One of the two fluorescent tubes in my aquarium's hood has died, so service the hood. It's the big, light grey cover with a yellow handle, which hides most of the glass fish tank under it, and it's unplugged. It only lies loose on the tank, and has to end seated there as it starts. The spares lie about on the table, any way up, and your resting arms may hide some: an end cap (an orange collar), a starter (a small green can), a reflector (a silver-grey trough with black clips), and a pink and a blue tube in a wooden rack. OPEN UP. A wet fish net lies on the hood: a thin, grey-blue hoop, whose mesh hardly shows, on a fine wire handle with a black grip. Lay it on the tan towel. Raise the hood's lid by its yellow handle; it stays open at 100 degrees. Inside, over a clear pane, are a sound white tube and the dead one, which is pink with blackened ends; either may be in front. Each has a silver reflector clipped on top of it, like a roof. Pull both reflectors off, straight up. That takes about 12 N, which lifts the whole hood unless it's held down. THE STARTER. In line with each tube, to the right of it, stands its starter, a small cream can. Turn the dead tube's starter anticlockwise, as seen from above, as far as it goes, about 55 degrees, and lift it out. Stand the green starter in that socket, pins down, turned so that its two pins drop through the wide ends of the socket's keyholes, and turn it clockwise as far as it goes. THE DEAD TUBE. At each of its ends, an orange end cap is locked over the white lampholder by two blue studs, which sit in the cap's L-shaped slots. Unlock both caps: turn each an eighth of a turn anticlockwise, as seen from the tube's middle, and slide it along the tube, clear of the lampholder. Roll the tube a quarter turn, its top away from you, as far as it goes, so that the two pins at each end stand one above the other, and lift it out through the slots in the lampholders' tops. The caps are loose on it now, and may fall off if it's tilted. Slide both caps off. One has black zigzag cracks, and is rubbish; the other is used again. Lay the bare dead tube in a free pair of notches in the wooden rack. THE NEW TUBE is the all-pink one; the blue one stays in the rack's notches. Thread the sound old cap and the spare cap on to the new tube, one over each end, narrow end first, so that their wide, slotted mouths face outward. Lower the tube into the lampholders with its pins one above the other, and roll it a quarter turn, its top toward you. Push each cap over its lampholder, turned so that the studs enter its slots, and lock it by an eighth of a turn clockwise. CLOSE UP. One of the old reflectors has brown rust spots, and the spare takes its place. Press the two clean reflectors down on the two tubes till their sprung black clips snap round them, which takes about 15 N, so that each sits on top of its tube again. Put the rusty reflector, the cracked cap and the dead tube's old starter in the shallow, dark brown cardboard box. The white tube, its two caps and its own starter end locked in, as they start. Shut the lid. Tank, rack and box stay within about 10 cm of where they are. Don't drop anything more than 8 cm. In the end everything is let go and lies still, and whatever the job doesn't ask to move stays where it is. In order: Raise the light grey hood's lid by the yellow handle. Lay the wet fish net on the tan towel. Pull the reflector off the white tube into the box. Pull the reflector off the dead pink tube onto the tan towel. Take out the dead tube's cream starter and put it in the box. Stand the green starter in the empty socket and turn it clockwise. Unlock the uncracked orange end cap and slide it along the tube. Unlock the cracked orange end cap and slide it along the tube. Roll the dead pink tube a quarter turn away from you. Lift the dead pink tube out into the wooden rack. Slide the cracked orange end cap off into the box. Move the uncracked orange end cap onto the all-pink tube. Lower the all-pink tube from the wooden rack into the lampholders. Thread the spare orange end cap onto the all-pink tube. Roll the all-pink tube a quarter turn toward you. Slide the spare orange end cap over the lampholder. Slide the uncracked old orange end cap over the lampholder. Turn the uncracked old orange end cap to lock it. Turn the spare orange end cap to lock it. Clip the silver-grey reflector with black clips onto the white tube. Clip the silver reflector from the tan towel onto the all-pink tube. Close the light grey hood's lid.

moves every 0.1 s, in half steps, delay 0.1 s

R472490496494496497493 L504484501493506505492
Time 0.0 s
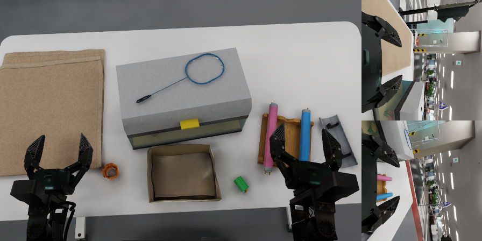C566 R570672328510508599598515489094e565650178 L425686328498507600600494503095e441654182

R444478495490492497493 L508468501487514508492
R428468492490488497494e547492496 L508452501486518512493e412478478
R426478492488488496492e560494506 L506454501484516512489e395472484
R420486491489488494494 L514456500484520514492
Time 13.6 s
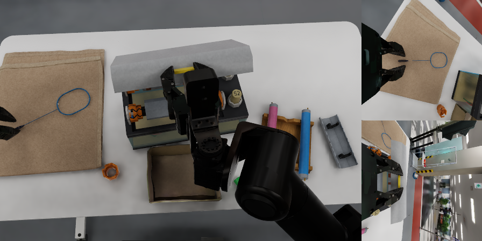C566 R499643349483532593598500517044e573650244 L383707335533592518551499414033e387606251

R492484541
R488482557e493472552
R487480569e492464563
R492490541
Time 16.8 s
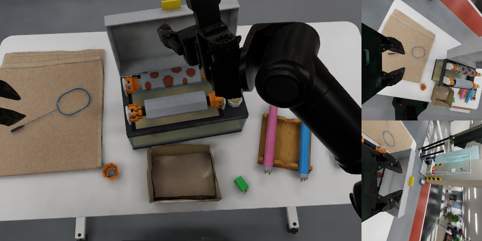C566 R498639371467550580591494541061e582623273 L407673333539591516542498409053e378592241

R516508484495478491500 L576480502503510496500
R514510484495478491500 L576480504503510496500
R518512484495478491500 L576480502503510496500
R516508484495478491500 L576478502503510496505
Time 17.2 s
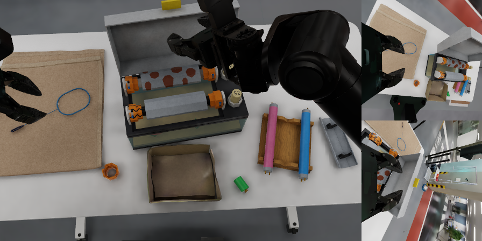C566 R500641367458556572583492555061e589618273 L421670333541590514537498407055e379592243

R519510482495478491500 L576478502503510496500
R515510482495478491500 L576480504503510496500e513512522
R518512484495478491500 L578480502503510496500e515514524
R516512484495478491500 L581482499501510496500
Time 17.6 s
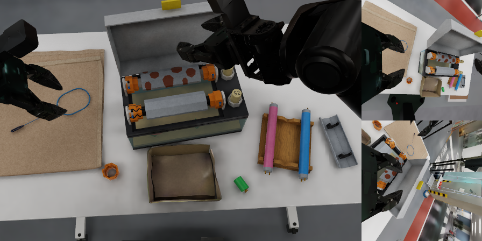C566 R503643363450561562572490569061e595612273 L435665333544589513531499405059e381593247

R518512484495478489500 L579484500501510496500
R519514482493478491500 L576480502503510496500
R520512485493478491500 L576480502503508496500
R520512487495480491500 L576480502503508496500
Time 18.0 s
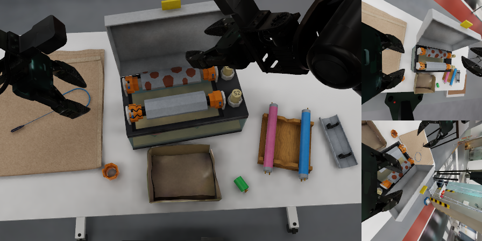C566 R507646360445567550559489580061e599606273 L450662333547588511526498403059e385594252

R518510486495478491500 L579480500503510496506
R520514485495478491500 L579478500503510496506
R520512487495480491500 L576478502503510496505
R523516481493474489500 L548486502502506498500
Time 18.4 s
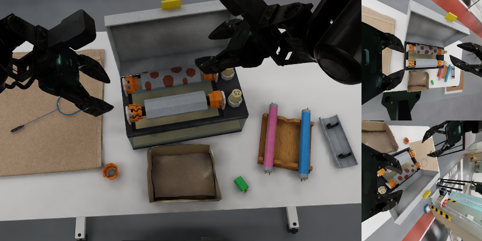C566 R510648356442571539545489589061e602600273 L464658333549587509520499402064e388594257

R525516479491468489500 L520494501e511510510
R529518478492468487500 Le504510503
R529520478492468487500 L506502497
R529518478492468487500 L504502499
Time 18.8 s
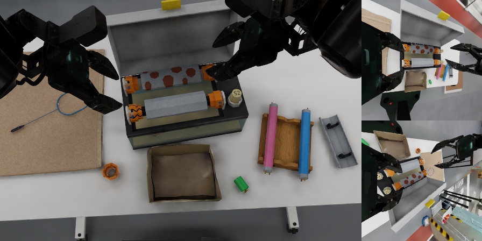C566 R514651351441578520521491597061e603595273 L466657334549586510519500402065e390595259

R531520480492470487500 L504502499
R518512488495482493500
R513510490495484493500
R514510484495480493500
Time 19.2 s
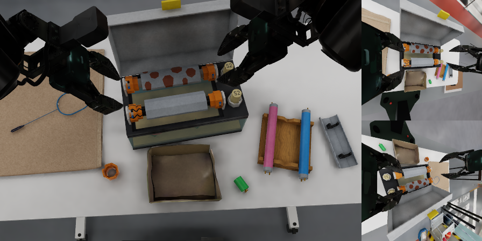C566 R519654348444583506504495600061e602593274 L467657333549586509519500402065e390595259

R516510486495480493500
R511508491497488496500
R509506495499492496500
R509506491497488496500
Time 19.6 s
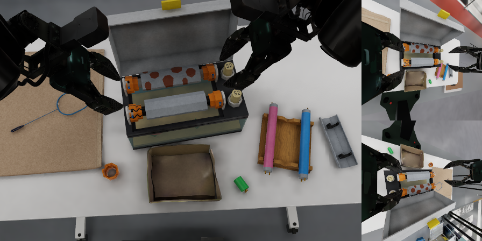C566 R521656346447585499493497600061e600592276 L467658333549586509519500402065e390596259

R512506489495486495500
R511506491497488496500
R511508491497488496500e494508503
R507506493498492498500e496508501
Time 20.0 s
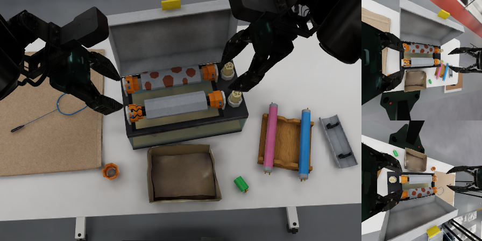C566 R523657344451587492483500599061e599591276 L467658333549586509519500402065e390596259

hold
hold
hold
hold
hold
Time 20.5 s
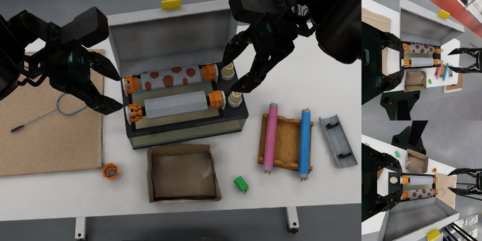C566 R523657344451587491483500598061e599592276 L467658333549586509519500402065e391596260

hold
hold
R501522496506500501494 L518512519
R501544494514500504494 L537526537
R502560484516500504495 L550534545498502500500
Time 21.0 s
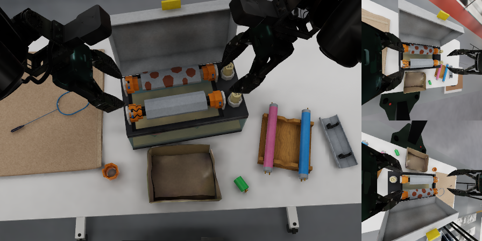C566 R523661344449586496483495598058e601594275 L470659337549586510519500402065e394597262

R502542486510498501500 L534526529
R498538488508498501500 L532524529
R495540495512500502500 L539530540
R497552490510500501500 L551536543496500499500
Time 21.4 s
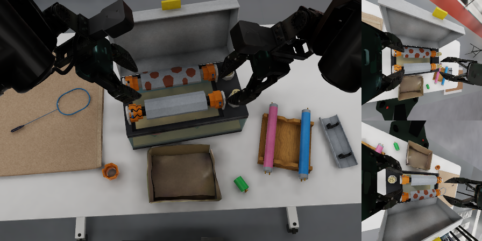C566 R523669342448585504483486598056e605598271 L478665345550586509518500402065e402599269

R495536489506498501500 L534526529
R493526493 L532524531
R490520501 L537530539
R488524500 L549536541
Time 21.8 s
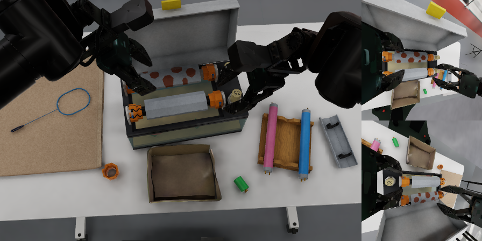C566 R521675341447585506482483597056e605600270 L485670353550586508519499402065e412601275

R494516501 L531526524
R496510499 L523528511
R498506502 L521540509
R498506502500500500460 L520534503
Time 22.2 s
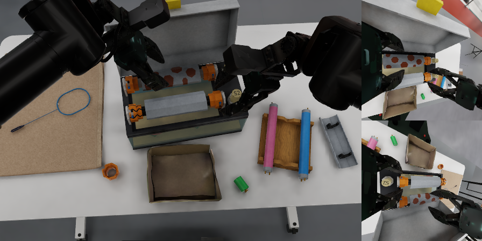C566 R520677341447585505482483597056e604602270 L492676357550586508519498402065e421603278

R500504502500502500460 L510520499
R500502500500502500460 L501506504500500502460
R500502500500500500460 L500502502500500502460
R500502500500500500460 L500500500500502500460
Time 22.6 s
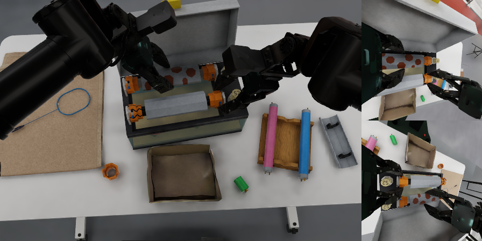C566 R520677341447585506483482597040e604602271 L493679357549587507518498402052e424605279

R500502500500500500460 L498500502500500500460
R500502498 L498500502500500500460
L498500502500500500460
hold
